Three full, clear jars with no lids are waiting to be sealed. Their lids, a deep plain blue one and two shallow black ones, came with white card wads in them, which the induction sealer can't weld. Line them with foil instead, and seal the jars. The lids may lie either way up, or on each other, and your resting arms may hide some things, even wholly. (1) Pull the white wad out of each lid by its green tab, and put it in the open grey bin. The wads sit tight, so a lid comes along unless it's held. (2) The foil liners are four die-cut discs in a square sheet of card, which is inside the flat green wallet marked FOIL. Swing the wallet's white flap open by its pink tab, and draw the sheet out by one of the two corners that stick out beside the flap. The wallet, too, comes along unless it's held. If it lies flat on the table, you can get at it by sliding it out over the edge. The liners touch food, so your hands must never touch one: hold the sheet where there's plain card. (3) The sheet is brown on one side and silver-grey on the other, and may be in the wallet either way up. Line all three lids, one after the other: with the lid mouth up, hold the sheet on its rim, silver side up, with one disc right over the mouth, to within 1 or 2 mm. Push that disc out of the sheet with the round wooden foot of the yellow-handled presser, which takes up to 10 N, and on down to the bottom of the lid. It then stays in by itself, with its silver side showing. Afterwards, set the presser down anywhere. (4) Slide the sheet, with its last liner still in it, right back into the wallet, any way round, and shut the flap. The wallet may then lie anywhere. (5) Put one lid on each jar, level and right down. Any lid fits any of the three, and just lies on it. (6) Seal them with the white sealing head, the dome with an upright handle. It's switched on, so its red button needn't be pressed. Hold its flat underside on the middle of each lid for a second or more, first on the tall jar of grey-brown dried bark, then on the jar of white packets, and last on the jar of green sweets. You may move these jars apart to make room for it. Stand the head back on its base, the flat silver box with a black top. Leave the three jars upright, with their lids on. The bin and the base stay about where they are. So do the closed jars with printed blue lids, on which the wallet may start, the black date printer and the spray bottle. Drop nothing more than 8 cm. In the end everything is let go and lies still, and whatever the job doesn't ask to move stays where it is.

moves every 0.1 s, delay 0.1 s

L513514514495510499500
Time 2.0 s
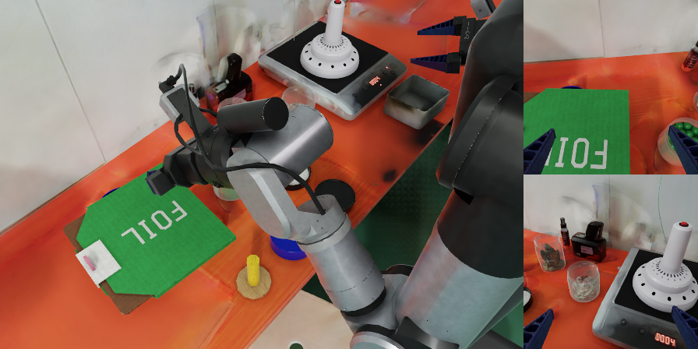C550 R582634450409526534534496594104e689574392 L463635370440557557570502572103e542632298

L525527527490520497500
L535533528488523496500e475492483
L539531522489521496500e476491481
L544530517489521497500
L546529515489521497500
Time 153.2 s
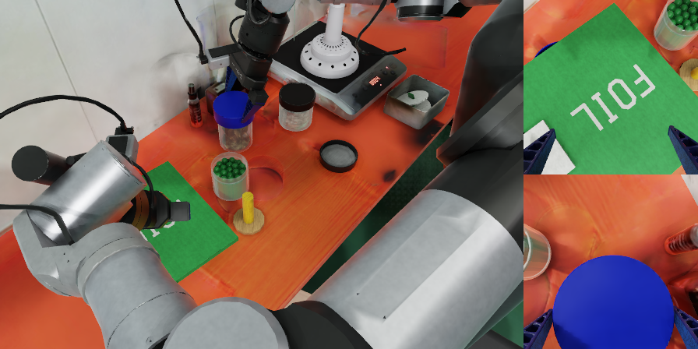C550 R484667435461590483460500592103e573591435 L452650350497582557600500506103e499577266

hold
R500485500
R500470500
R521469498501494501500
R544478494501489501500
R559493492500487500500
R558498489500486500500
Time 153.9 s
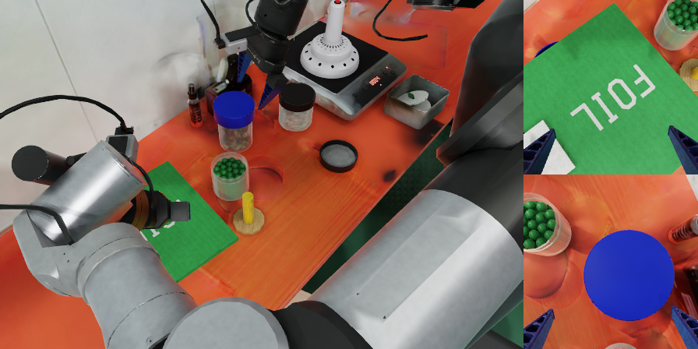C550 R495656434462590480451499587103e583591444 L452650350497582557600500506103e499577266

R558506490500487500500
R557511491500487500500
R557516491500487500500e549513507
R556519491500488500500e548511504
R554524492500489499500
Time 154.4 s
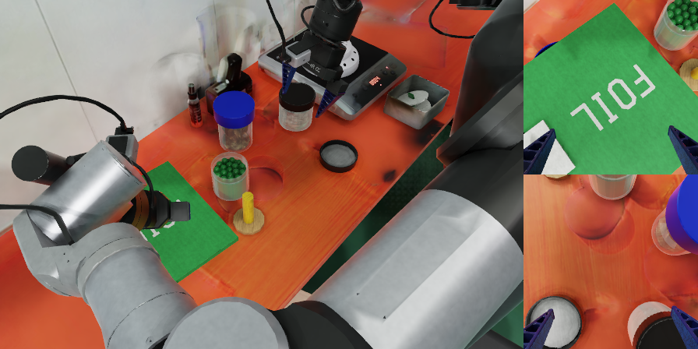C550 R524661429468590471432499573103e608596453 L452650350497582557600500506103e499577266

R552528493500489499500
R549533492500490500500
R548537492499490499500
R529523495499494499500
R511507499
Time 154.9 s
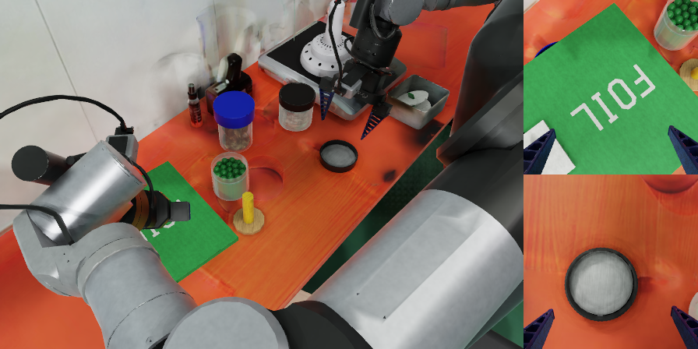C550 R548676426474590465419500559103e627599452 L452650350497582557600500506103e499577266

hold
hold
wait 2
R499515497
R497530493
R497537488
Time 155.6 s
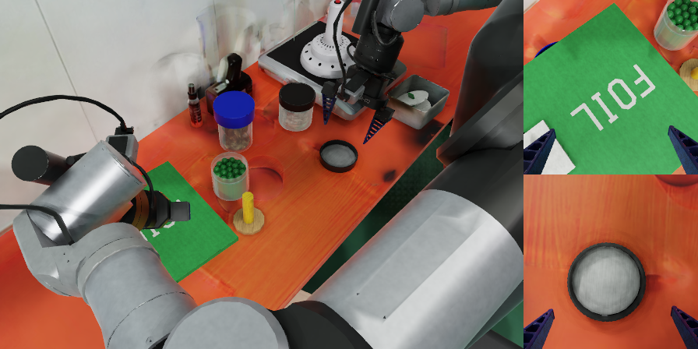C550 R548682424474590465419499559103e628601451 L452650350497582557600500506103e499577266

R494535488
R495524491
R498514494
R499506499501500500471
R500503499500500500471
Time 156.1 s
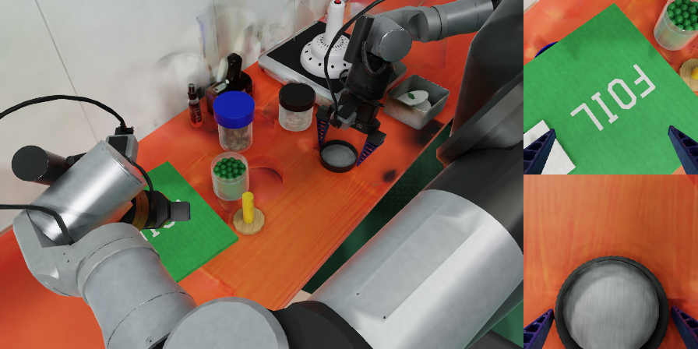C550 R546692421474590465419500559098e625607447 L452650350497582557600500506103e499577266

R500501500500501500482
R500501500500501499483
R500501500500500499483e498497503
R501501499500500500483
R502501500
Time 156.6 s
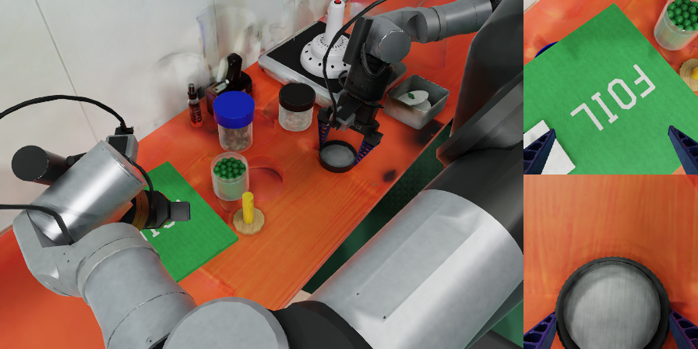C550 R546692420474590465419500559091e625607447 L452650350497582557600500506103e499577266

hold
hold
hold
R498479500497503498490 L516496515506494486500
R495458499493507496490 L532492530512489472500
R482448498486515494490 L537491537515488467500
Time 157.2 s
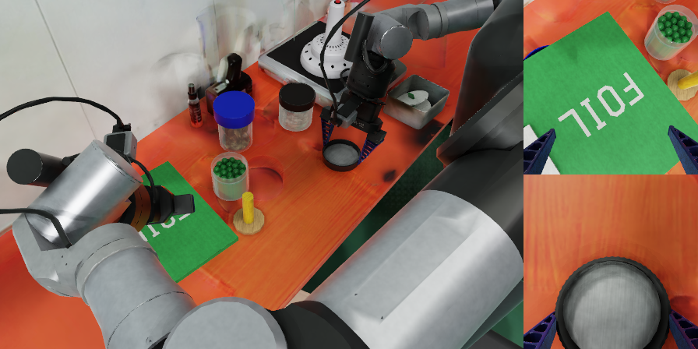C550 R547688420476590463422505562091e624605448 L456649354504579562598486511103e499580267

R478452496480521490490 L535491536515488467500
R475457497477524488490 L536492536515487467500
R475460497477525489490 L536493536514487466500
R476465497477525489490 L537493535514488466500e516539509
R477467497477525488490 L536492536514488467500e521541508
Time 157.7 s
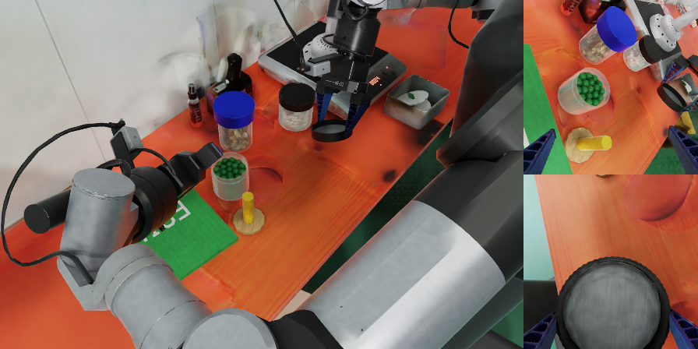C550 R538666417474576440456546577091e617602451 L475644374527548584568429519103e502594273

R477470497477525488490 L537491535515487466500
R477471497477525488490 L537491536515487467500
R477473496476525488490 L538492535515488466500
R477474496476525488490 L537491535515488466500
R478477496476525488490 L522496520508493480500
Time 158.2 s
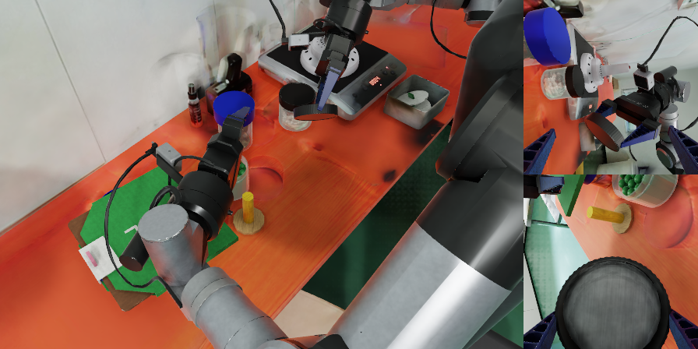C550 R526650414457553426509583554091e614604449 L495638394521502598505400501103e515614277

R478479496477525488490e509515490 L509500506502498494500
R479481495477525488490e513516488
R479480495476525489490
R480484495476524489490
R479488495476524488490
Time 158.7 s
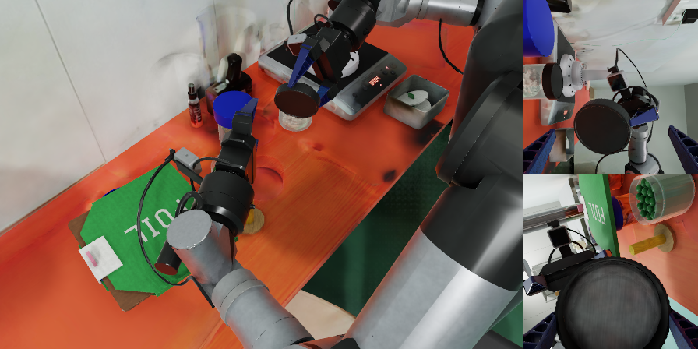C550 R515641412434534433545589502091e620610444 L497638396519500598500400499103e520618278

R480491494476524488490
R480493494477525489490
R489496495487514494490
R498496496497503499490
R499497500
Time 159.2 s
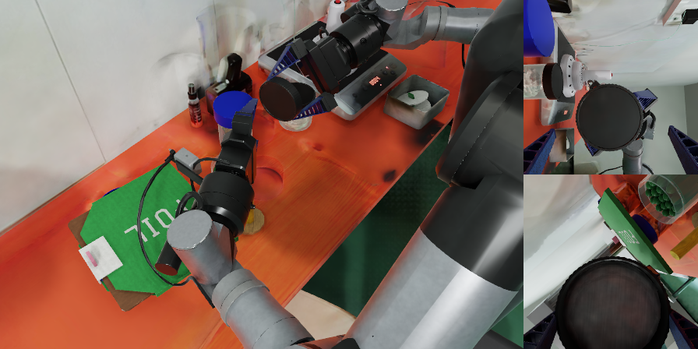C550 R509639410421528446553576462091e627615439 L497638396519500598500400500103e520618278

R498497500
R498498500
R498497500
R499498500
hold
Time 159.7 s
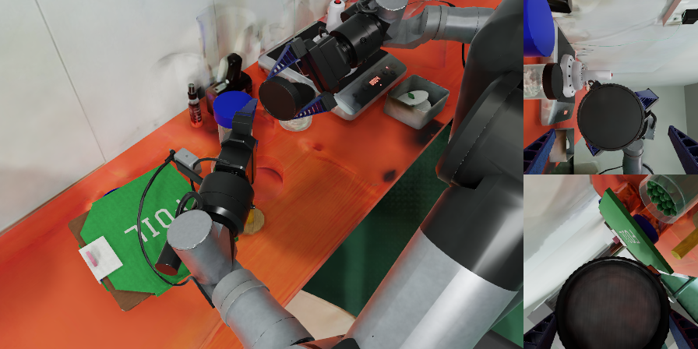C550 R508639410420528446552576462091e627615439 L497638396519500598500400500103e520618278

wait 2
L508500510
L515500520
L521500526
L520500526
L521500526
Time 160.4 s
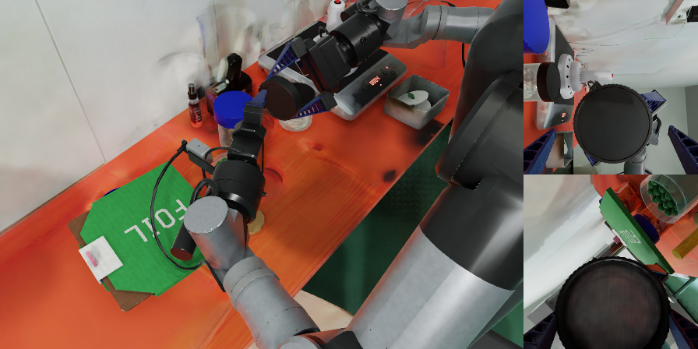C550 R508638410420528446552577462091e627615439 L502638404518500598500400500103e521620281

L521500526
L515499518
L510499511
L504500505500501500471
L503500502500501500471
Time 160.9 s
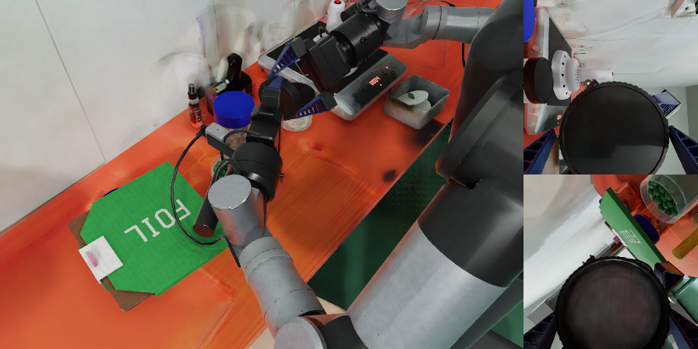C550 R508638410420528446552577462091e627615439 L509638413519499598500400499098e522622286

L501501500500500500482
L501501500500500500485
L501501500500500500485
L500501500500500500485
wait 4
R500500500499500500514
R500499500499500500513
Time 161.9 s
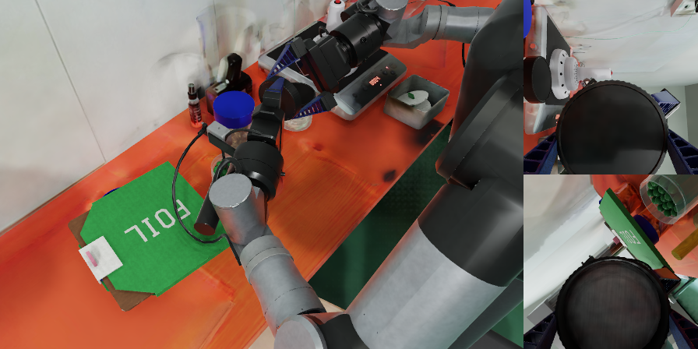C550 R508639410420528446552577462092e627614439 L509638413519499598500400499090e522623287

R500500500500500500511
hold
hold
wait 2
R510500514
R521500528
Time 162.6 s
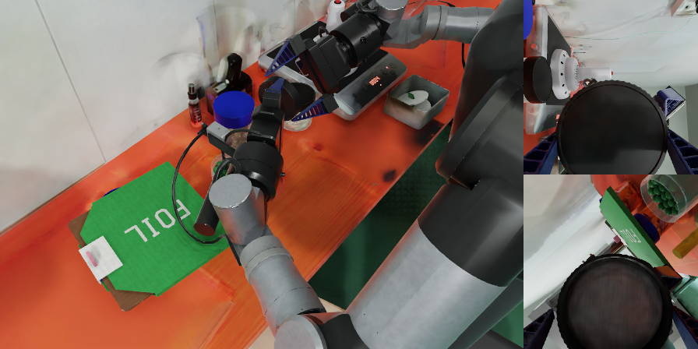C550 R509638410421527446552577462103e628613440 L509638413519499598500400499090e521622286

R527503545515501497472 L491504488497504510490
R530504551530501494472 L482508475494508520490
R529498551537500493483 L475511471492510527490
R530499548537499493500 L478513474491512530490
R530499548536498493500e523457515 L478513475491512531490
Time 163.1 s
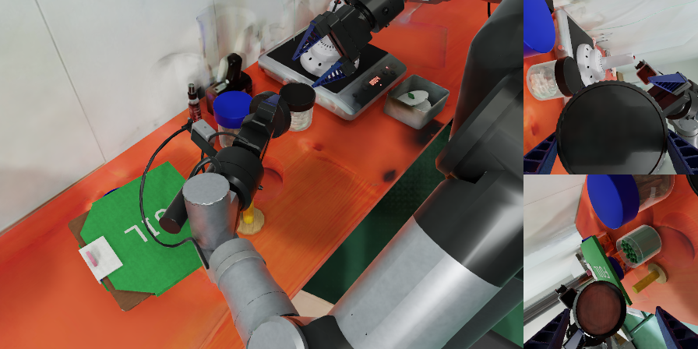C550 R524639437424557468560580501076e640596450 L502643402530518594535407507090e512614282

R531500548536499493500e521460509 L478513474491512531490
R531499548536499493500 L479513474491513531490
R531499547536499493500 L480513475491513531490e487479493
R530500547536499493500 L480513475491513531490e490481492
R530501546535499492500 L480511475492512531490
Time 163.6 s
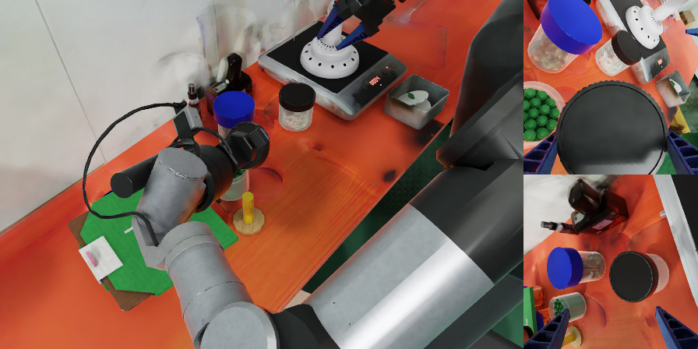C550 R538639461432573508568558545076e650578454 L493651390531549582578438508090e503602278

R531500547535499492500 L479511475492512532490
R531500547535500492500 L481512475491513531490
R531502546535500492500 L480512475491513531490
R531502546534500493500 L480512475492513531490
R520504525518500495500 L491506486495508517490
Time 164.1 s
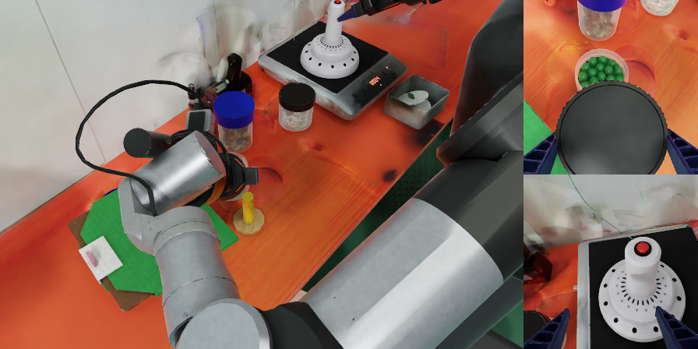C550 R553638488441559554572509569076e656575451 L481658376511574566599491493090e500592273

R508506504504500498500 L500501496499502504490
Re501504498 Le502504500
hold
hold
hold
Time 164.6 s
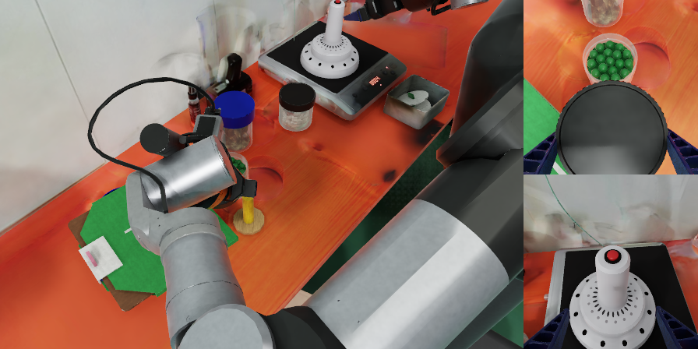C550 R556639492442555560572500569076e659578449 L480659374507577564599500489090e500592272

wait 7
L502508514
L504515529
L506518536
L504518535
L504518535
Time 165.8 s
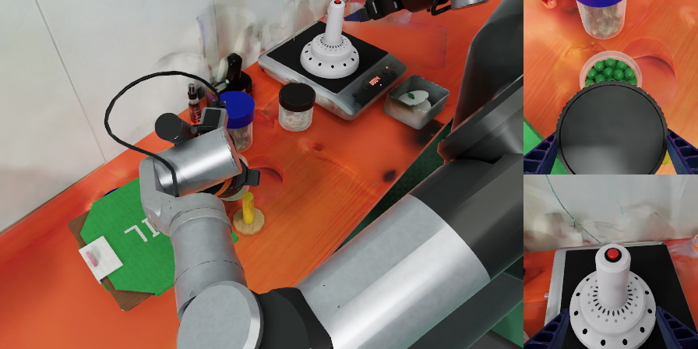C550 R556639492442555560572500569076e659578449 L482665387507576564599501489090e499598281

L505518535
L503517523
L501515511
L499510505
L501504507
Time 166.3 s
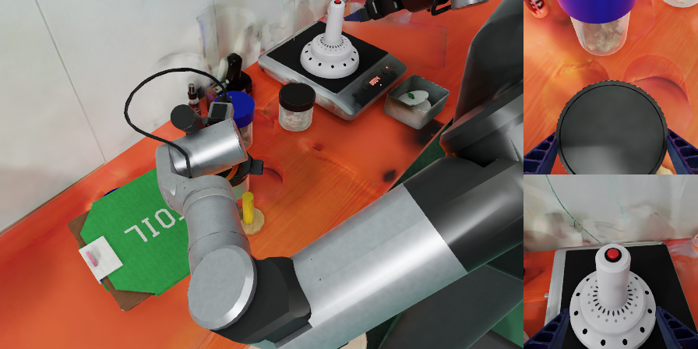C550 R556639492442555560572500569076e659578449 L483673397507576564599500489090e499604293

L500501508
L501501508
L501504505492500501490
L500508502484500501490
L500506503482501502490
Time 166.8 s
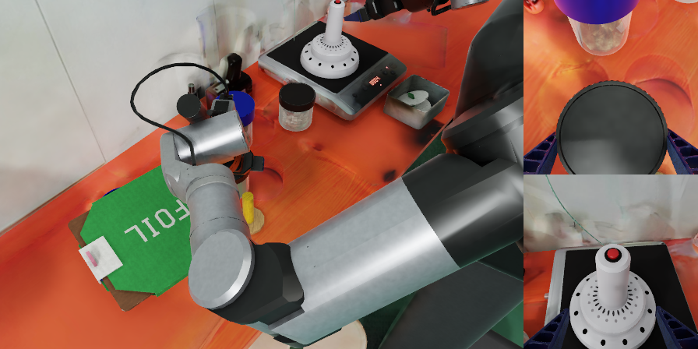C550 R556639492442555560572500569076e659578449 L484675400507583555599499489090e499604300

L499507501482500503490e498495538
L499503501490500502490e501499523
hold
L499501498
L500500499
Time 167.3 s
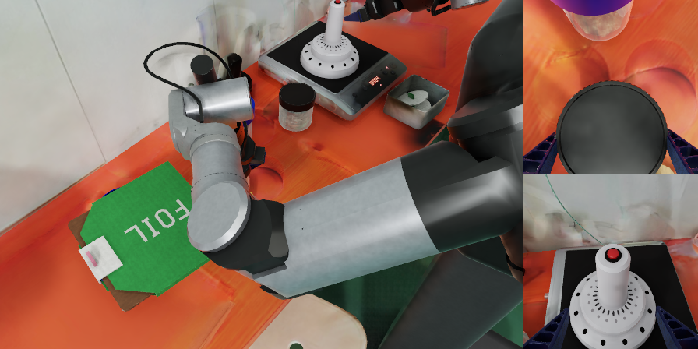C550 R556639492442555560572500569076e658579449 L483676400505591542599500489090e497602310

hold
hold
R494506507500501500484 L499500500500500500515
R488511514500501500484 L499500500500500500515
R485514518500500500491 L499485500500500500512
R484514518 L500470500
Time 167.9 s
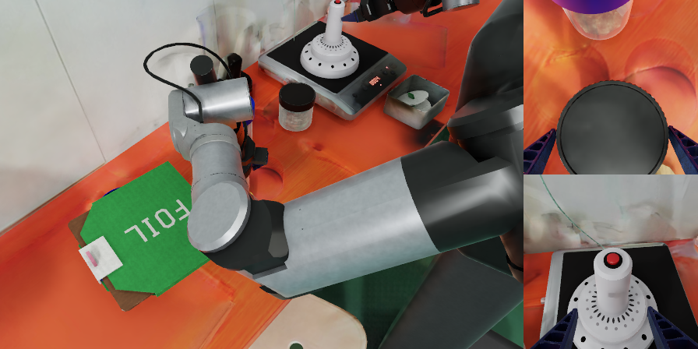C550 R553642495442555560572500569062e656582450 L484676399505591541599500489102e497602309

R485514518 L491463488504497500500
R485514517 L485466473508494500500
R489510513 L476476459507493500500
R493507509 L476481458505495500500
R496503505500501500460 L472484456504496500500
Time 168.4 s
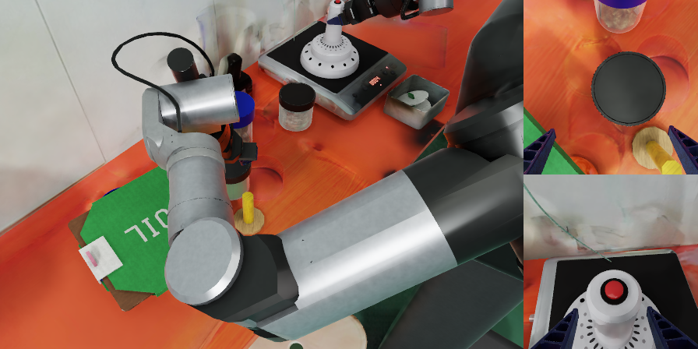C550 R547648503442555560572500569061e649589451 L476660387502587549600500497103e495596293

R498501502500501500460 L472485457504496500500e508491460
R499499501500500500470 L469488456504496500500e510492464
R499500500500500500481 L470489455503496500500
R499500500500500500481 L467490454503496500500
R500499500500500500481 L468491455503497500500
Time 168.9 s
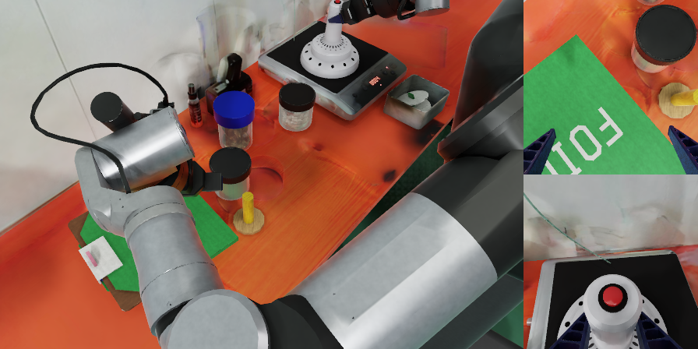C550 R546649503443556561573500569039e648590451 L460653363499583555600500502103e498589273

R500500500 L466493454502496500500
L467492454502496500500
L480496472
L492500490e502503498
hold
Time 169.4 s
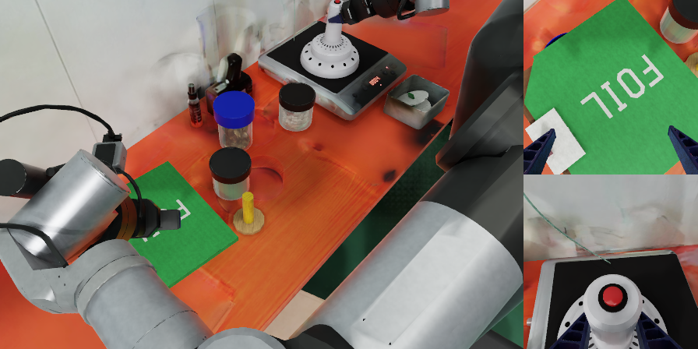C550 R546649503443556560573500569039e648590451 L449650346497582557600500506103e501584266

hold
hold
hold
R500489500
R500478500
R484467487500496499490
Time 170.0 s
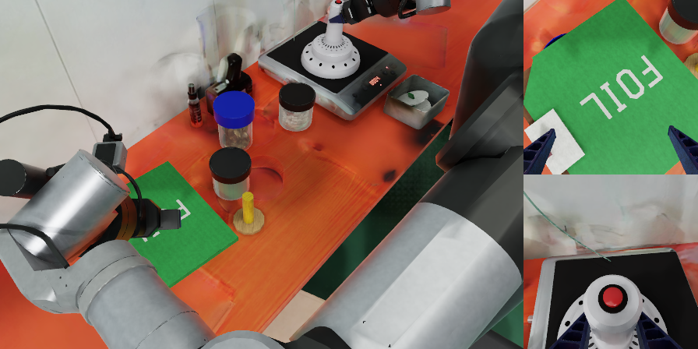C550 R547648503443557560573500569039e647588452 L449650347497582557600500506103e501585266

R468462473500492499490
R459463462499489499490
R461467463499489498490
R460471462499487499490
R459474460498485500490
